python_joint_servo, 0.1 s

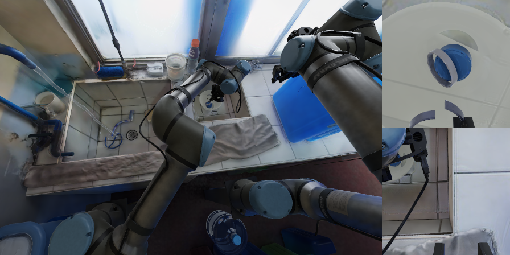R joints -96 -81 -110 -71 91 -3, 442 -477 569, 17 -1 -98, -4 -100 0, 29. L joints -131 -164 -31 -85 106 35, 594 -293 219, 5 30 -95, -97 -20 -11, 2. Camera 73 -2 1049, 37 -14 -92, -16 -98 8
right.servo_j([-1.669, -1.405, -1.922, -1.236, 1.592, -0.055])
right.gripper.move(0.029)
left.servo_j([-2.288, -2.862, -0.541, -1.491, 1.856, 0.609])
left.gripper.move(0.002)

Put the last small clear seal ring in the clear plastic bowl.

right.gripper.move(0.030)
left.servo_j([-2.290, -2.918, -0.531, -1.445, 1.863, 0.643])
left.gripper.move(0.000)
